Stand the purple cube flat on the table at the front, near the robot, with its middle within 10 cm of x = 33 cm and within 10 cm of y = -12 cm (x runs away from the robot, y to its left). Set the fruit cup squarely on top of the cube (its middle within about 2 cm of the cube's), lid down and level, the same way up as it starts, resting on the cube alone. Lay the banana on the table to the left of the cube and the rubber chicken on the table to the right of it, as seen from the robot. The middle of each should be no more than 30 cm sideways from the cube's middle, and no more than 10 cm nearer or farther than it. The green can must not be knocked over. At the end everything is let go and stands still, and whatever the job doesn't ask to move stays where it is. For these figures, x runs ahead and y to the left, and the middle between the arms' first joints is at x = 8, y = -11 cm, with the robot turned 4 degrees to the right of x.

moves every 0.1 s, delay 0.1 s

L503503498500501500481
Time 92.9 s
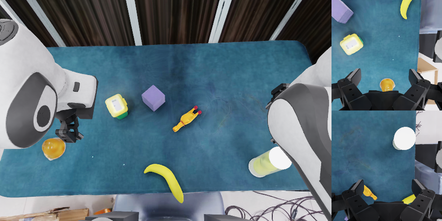C567 R569635294499600501496501400085e564553175 L441637297500600499498499400085e440552180

L507506496500503500481
L518514491500507500483
L527523485500511500500
L535530481501514500500
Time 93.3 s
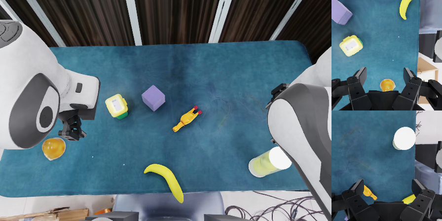C567 R569635294499600501496501400085e564553175 L443638297499600499495499400066e439552179

L538534477501515499500
L538534475502515498500
L528525479502511498500
L527524480502511498500
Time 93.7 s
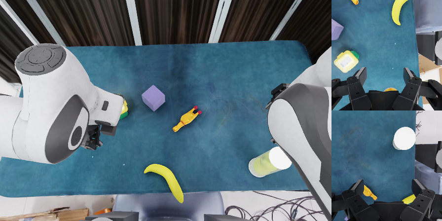C567 R569635294499600501496501400085e564553175 L454647292498600498482498402066e437553179

L528525480502512498500
L533528478502514498500
L527525480501512498500
L528526480501512498500
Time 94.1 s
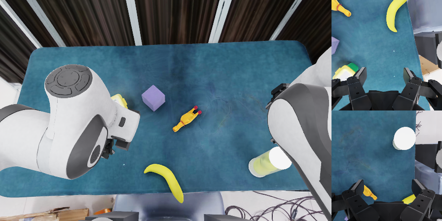C567 R569635294499600501496501400085e564553175 L462654288498600499471498404066e435553178

L529527480501513498500
L533530479501514498500
L527526482501512499500
L528527481500512499500
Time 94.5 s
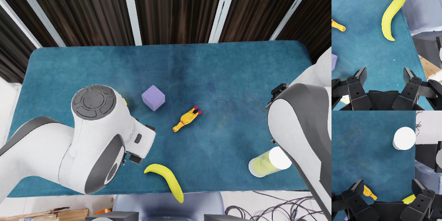C567 R569635294499600501496501400085e564553175 L471660283499600500459500409066e432553179

L529530482499512499500
L533534480498514499500
L527531484498511499500
L528533483497512500500
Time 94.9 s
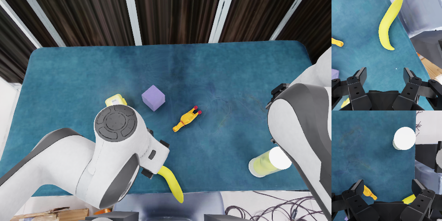C567 R569635294499600501496501400085e564553175 L480666278499600502449502414066e430552181

L530534483497512500500
L534537481497514500500
L528533484497511500500
L527535483497512500500
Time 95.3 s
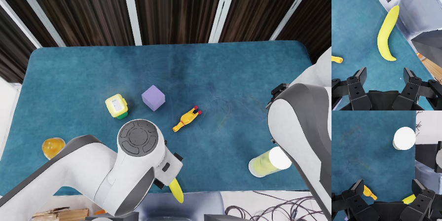C567 R569635294499600501496501400085e564553175 L488673274499600502439502421066e432549188

L526536484497512500500
L526536484497512499500
L523534485497510500500
L518532487497509500500
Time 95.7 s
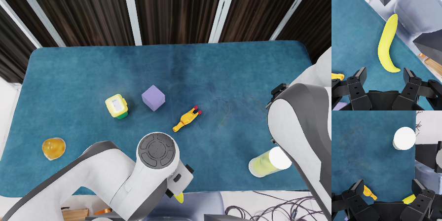C567 R569635294499600501496501400085e564553175 L496681270500600503430502428066e437546197

L514528490497508500500
L512524493497507500500
L510521494497505500500
L509518495497505500500
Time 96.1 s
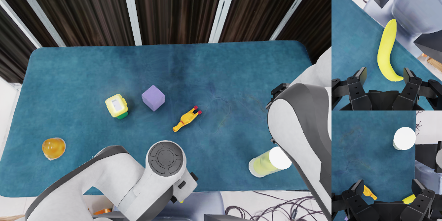C567 R569635294499600501496501400085e564553175 L499688267500600502425501433066e442545205

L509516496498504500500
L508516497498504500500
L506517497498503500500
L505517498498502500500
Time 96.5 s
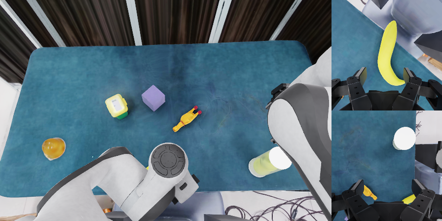C567 R569635294499600501496501400085e564553175 L500690267500600502424501435066e445545209

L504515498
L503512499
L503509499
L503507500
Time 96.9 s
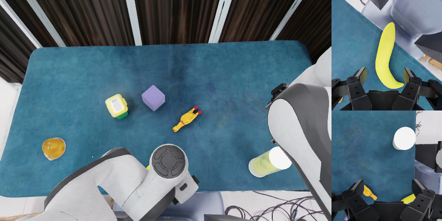C567 R569635294499600501496501400085e564553175 L501693266500600501424501435066e447545211

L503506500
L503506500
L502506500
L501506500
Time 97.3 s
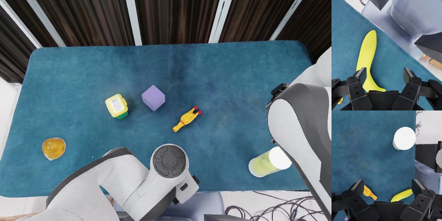C567 R569635294499600501496501400085e564553175 L501693266500600501423501436066e447545212

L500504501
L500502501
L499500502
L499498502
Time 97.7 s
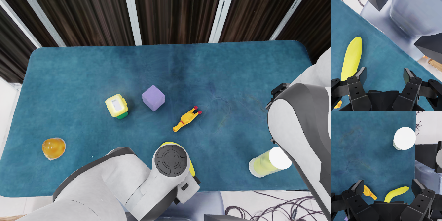C567 R569635294499600501496501400085e564553175 L502695266500600499423499436066e449545215

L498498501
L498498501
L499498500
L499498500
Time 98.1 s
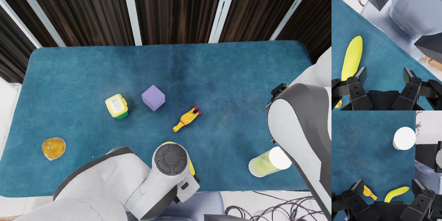C567 R569635294499600501496501400085e564553175 L502695266500600499423500436066e449545215

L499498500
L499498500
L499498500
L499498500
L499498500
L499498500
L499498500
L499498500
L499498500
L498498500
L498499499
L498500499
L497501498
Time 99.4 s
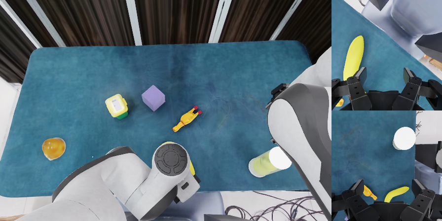C567 R569635294499600501496501400085e564553175 L502694267500600500423500437066e449545214

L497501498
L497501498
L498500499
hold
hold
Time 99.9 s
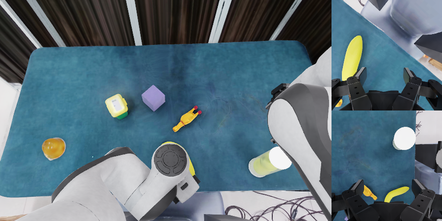C567 R569635294499600501496501400085e564553175 L501694266500600500423500437066e449545214

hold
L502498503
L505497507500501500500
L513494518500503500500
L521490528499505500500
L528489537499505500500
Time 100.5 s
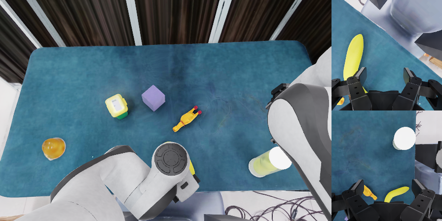C567 R569635294499600501496501400085e564553175 L502693268500600501422500438066e449545214

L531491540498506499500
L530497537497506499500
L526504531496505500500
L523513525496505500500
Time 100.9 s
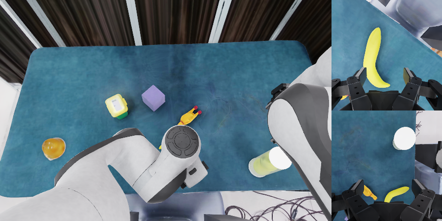C567 R569635294499600501496501400085e564553175 L508687278500600504419502442066e449545216

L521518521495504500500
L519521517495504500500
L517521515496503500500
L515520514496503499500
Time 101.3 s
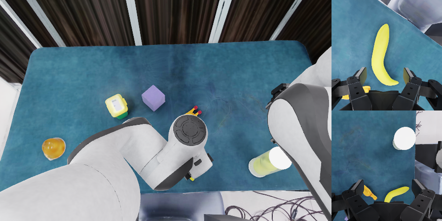C567 R569635294499600501496501400085e564553175 L511688283499600503417501444066e452545222

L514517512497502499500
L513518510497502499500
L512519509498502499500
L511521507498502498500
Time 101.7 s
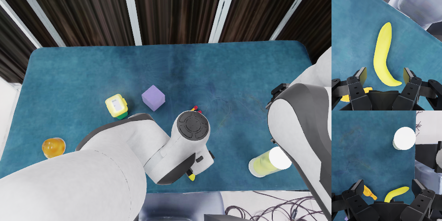C567 R569635294499600501496501400085e564553175 L512689285499600502416500445066e454546225

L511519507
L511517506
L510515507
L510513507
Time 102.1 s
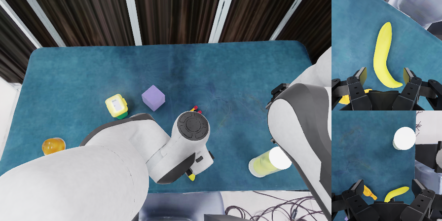C567 R569635294499600501496501400085e564553175 L512691285499600501416499446066e455546227

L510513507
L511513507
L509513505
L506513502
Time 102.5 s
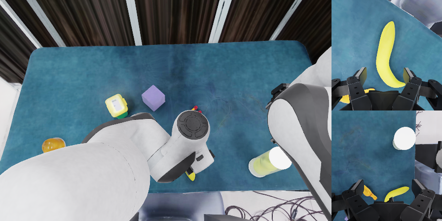C567 R569635294499600501496501400085e564553175 L514691286500600502416501446066e456547229

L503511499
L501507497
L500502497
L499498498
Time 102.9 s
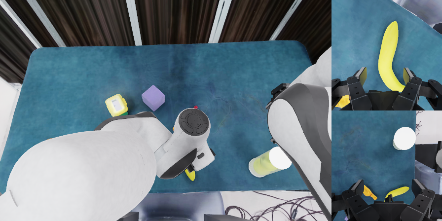C567 R569635294499600501496501400085e564553175 L515695287501600499416500446066e458548233

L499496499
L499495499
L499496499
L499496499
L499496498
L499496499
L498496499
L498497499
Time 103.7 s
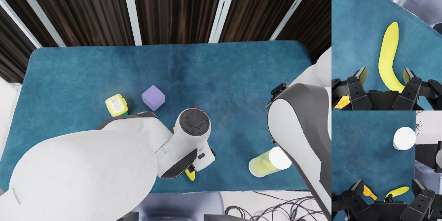C567 R569635294499600501496501400085e564553175 L515695287501600500415500447066e458548233

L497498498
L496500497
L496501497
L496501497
